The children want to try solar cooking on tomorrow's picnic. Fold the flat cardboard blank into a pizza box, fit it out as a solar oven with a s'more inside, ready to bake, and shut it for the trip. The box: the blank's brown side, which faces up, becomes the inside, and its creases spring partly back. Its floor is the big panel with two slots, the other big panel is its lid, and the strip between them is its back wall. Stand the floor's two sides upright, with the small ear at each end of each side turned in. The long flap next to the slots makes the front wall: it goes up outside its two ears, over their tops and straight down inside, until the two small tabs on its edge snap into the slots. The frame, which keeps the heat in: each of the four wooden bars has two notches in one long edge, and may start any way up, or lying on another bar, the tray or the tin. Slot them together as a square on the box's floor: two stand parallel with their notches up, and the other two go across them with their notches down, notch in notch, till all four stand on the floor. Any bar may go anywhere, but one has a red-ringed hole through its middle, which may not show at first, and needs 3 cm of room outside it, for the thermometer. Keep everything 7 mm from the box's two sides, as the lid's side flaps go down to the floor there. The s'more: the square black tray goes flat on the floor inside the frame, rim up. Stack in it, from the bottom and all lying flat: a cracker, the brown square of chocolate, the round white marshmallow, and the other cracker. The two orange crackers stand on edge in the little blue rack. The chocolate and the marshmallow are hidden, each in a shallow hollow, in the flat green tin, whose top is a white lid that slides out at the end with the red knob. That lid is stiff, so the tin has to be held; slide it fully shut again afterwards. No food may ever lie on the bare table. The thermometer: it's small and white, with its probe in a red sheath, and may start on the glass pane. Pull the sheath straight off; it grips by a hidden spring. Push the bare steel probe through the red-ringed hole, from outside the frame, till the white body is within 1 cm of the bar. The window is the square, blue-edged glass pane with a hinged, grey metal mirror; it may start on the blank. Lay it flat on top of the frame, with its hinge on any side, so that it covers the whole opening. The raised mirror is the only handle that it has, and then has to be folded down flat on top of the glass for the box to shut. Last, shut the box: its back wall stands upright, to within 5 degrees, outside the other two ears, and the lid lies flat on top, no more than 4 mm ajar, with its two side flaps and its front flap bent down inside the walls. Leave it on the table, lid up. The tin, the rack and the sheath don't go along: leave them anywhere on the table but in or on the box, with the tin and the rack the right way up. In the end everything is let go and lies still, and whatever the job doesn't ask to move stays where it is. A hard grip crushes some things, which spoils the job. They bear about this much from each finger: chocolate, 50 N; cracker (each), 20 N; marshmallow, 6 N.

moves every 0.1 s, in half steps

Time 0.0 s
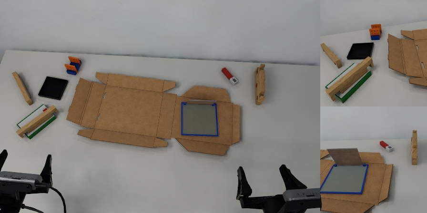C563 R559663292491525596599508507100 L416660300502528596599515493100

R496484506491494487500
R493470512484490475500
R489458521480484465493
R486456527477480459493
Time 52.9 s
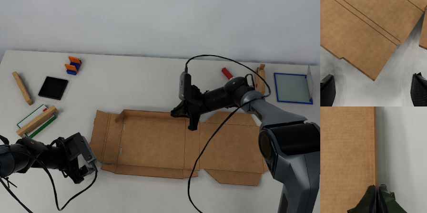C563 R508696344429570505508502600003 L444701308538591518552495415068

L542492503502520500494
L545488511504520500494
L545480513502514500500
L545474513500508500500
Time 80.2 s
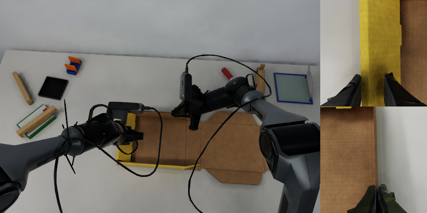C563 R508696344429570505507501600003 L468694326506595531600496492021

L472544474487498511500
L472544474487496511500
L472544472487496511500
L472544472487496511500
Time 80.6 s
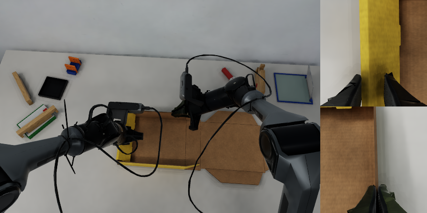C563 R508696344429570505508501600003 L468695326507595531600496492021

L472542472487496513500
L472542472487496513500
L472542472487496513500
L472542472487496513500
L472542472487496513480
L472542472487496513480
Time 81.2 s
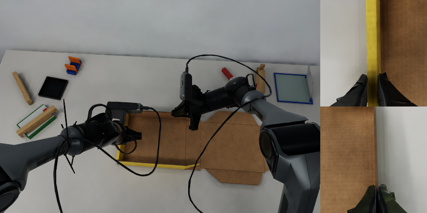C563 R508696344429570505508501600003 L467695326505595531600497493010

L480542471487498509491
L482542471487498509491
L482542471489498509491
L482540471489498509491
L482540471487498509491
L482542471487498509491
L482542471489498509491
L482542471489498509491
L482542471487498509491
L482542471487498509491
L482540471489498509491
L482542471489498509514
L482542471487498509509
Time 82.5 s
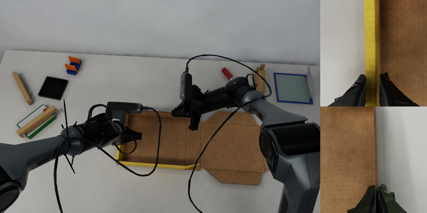C563 R508696344429570505509502600003 L468695326506595531600496492016

L482540471487498509505
L476534472487496511500
L476532474489496511500
L476532474489496511500
L476532474489496511500
L476532474489496511500
L476532474489496511500
L476532474489496511500
L476534474489496511500
L476532474489496511500
L476532474489496511500
L476532474489498511500
L476532474489498511500
L476532474489498511500
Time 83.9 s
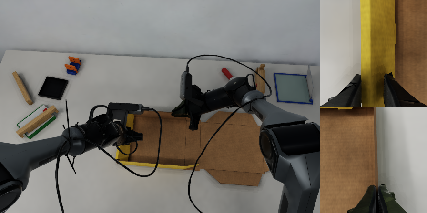C563 R508696344429570505509502600003 L468696326506595531600496492020

L476532474489498511481
L476532474489498511481
L484530473489498509491
L484530473489498509491
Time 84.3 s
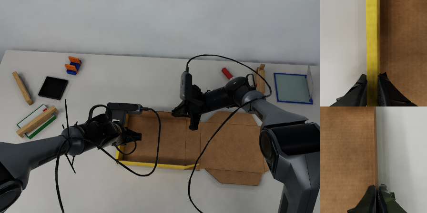C563 R508696344429570505509501600003 L467696326505595531600497492010

L484530473489498509491
L484530473489498509491
L484530473489498509491
L484530473489498509491
L484530473489498509491
L484530473489498509491
L484530473489498509491
L484530473489498509491
L484530473489498509491
L484530473489498509514
L484530473489498509509
L484530473489498509505
L479522481491498509500
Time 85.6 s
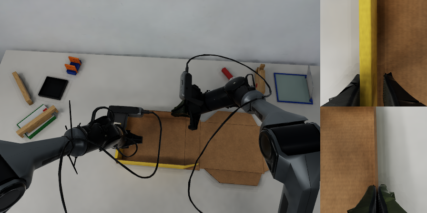C563 R508696345429570506509501600003 L467698324504596528600498492019

L483514487494498506500
L486508493496498506500
L488504497
L490502499
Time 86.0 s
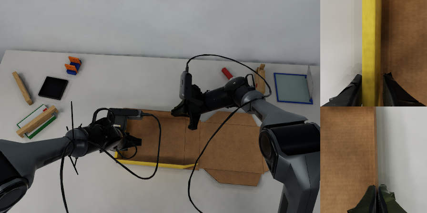C563 R508696345429570506510501600003 L466700323503596526600499493019

L492500501
L494500500
L496500502
hold
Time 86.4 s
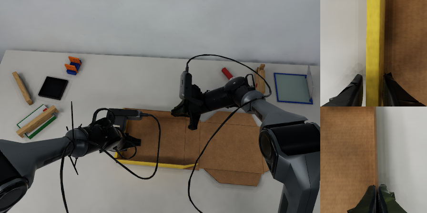C563 R508696345429570506510501600003 L466700322502597526600500493019

hold
hold
L500498502500500498482
L500498500500500498482
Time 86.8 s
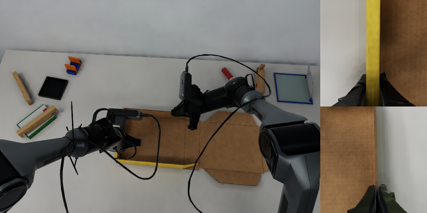C563 R508696345429570506509501600003 L466700323501597526600500493008

L502498502500500498493
L500498500500500500493
L502498500500500500493
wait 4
R500500498500500500528 L502498502500500498523
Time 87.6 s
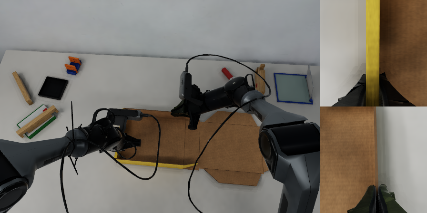C563 R508696345429570506509501600007 L466700322501597526600500493011

R500500498500500500528 L502498502500500498523
R500500500500500500519 L502498502502500500516
hold
hold
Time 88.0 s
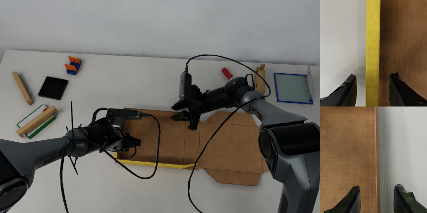C563 R508696345429570506509501600030 L465700322502597526600500493030

hold
hold
R500470498 L500472500
R500442498 L500444500
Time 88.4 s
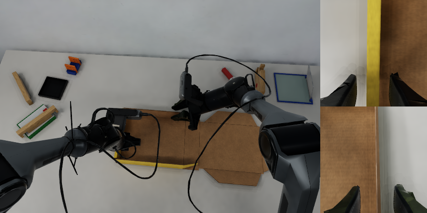C563 R508695345430571506509501600030 L465699323501596526600500494030

R500404498 L500408500
R498374498 L502384500
R498400498 L504416498
R498440498 L502458496
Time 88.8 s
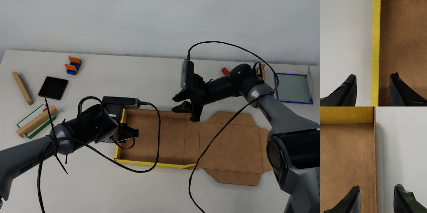C563 R508682345430571506510501600030 L465684323501596527600501494030

R498474496 L502490496
R498484498 L504496498
R498484500 L504496500
R498484500 L504496500
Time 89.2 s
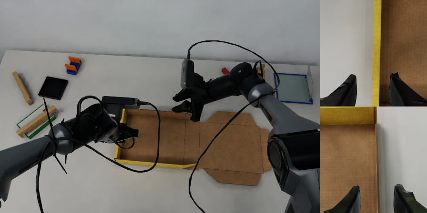C563 R508680344430571505509502600030 L465683323500597526600501494030

R498486500 L504496500
R498488500 L504496500
R500492500
hold
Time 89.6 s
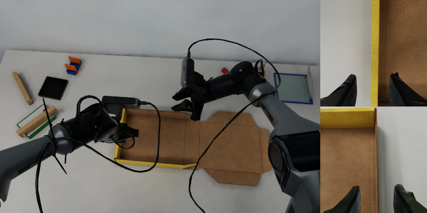C563 R508679344429570506509501600030 L465683323501597526600501494030

hold
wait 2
R521502513492512495500
R542504523483524487500
R560504532477536483506
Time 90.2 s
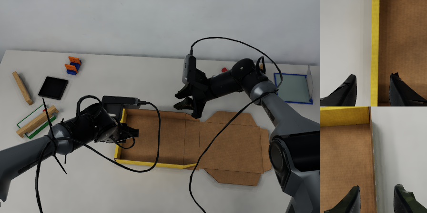C563 R510678346431572506513504599030 L465683323501597526600501494030

R572506535475542482506
R574506533477544481505
R574506533477544481500
R576508533479546483505
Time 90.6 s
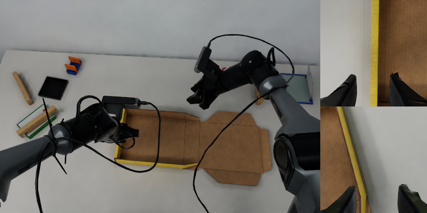C563 R521678351442580511536513592037 L465683323501597526600501494030

R576506533481546483500
R578510533483548483500
R580510533483548485500
R580512533485548485505
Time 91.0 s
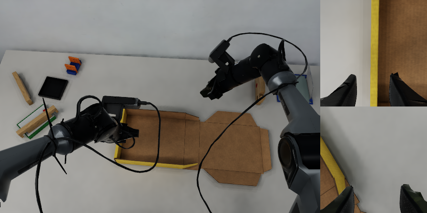C563 R534677357455587518563517576042 L465683323501597526600501494030

R582512533487550485505
R582514531487550487505
R584516529489550487500
R586516528491552489500
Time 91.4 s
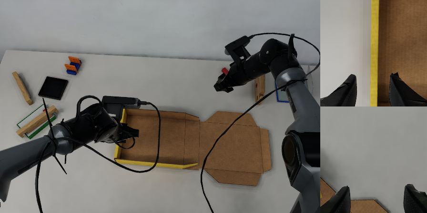C563 R547677361468592523582515555047 L465683323501597526600501494030

R586516528491552489500
R586514528495552488506
R586512530497552488506
R586506528499552490505
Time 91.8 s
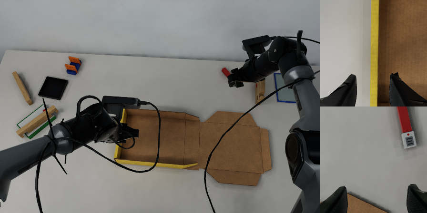C563 R559678364481595526595511530053 L465683323501597526600501494030

R588500530501552490500
R584496529505550490500
R576498525505544492500
R564500522506536494500
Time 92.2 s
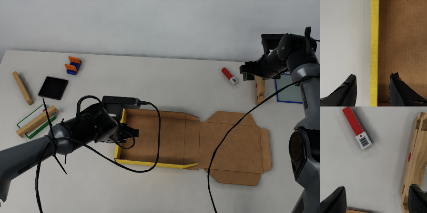C563 R571676367493595530600506504055 L465683323501597526600501494030

R543502517504522496500
R537504516504518496505
R533504514504516496505
R533506514504516496500
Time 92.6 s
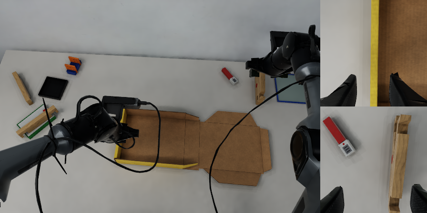C563 R576674368498595531600504494059 L465683323501597526600501494030

R531506512504516496500
R529506512504514496500
R529506512504512496500
R529504514504512496500
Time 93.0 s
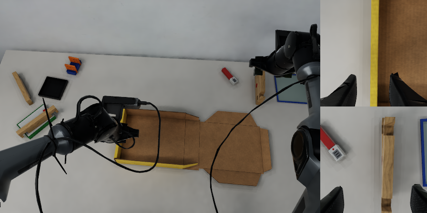C563 R579674369502595532599502487059 L465683323501597526600501494030

R527506512504512498500
R521508511504508498500
R515510509
R511510509
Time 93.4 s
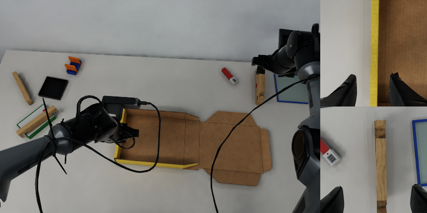C563 R581673369504594533599502483059 L465683323501597526600501494030

R511510509
R511510509
R509510507
R504508504
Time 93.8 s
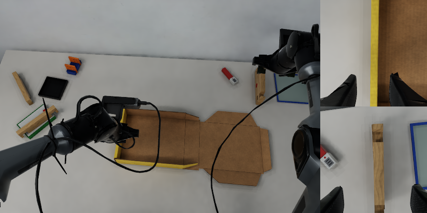C563 R582674370505594534598501483059 L465683323501597526600501494030

R502506502
R500504500
R500504498
hold
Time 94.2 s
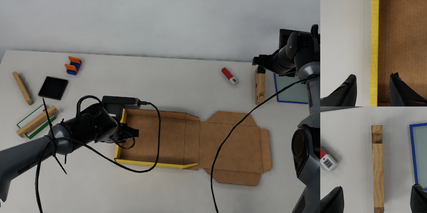C563 R582674370505594534598501483059 L465683323501597526600501494030

hold
hold
hold
hold
R503528508500500500481
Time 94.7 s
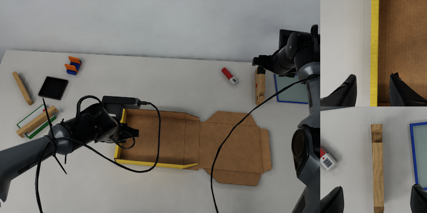C563 R582674370505594534598501483059 L465683323501597526600501494030

R505552512498498500481
R505560514498498500491
R505556512498498500492
R503544510500498500493
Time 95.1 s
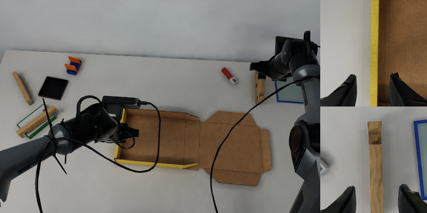C563 R583684372505594533598501482036 L465683323501597526600501494030

R501534510
R501530508
R498520504
R498516504
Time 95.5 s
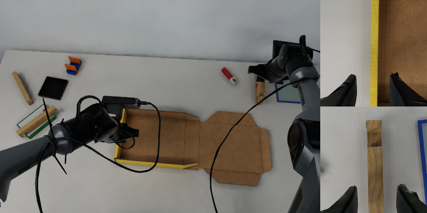C563 R584689373505594533598501482035 L465683323501597526600501494030

R498514504
R498518504
R498518502
R498520502
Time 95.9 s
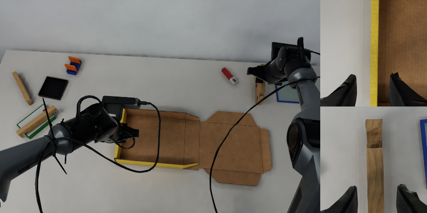C563 R584691373505594533598501482035 L465683323501597526600501494030

R498514502
R498506502
hold
hold
hold
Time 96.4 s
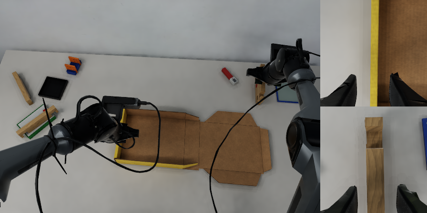C563 R584693373505594533598501482035 L465683323501597526600501494030

R498500500500498500472
R498500500500498500472
R498500500500498500487
R498500500500500500494
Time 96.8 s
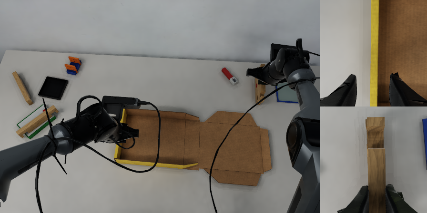C563 R584693373505594533599501483014 L465683323501597526600501494030

R498500500500500500494
R498500500500500502494
hold
hold
hold
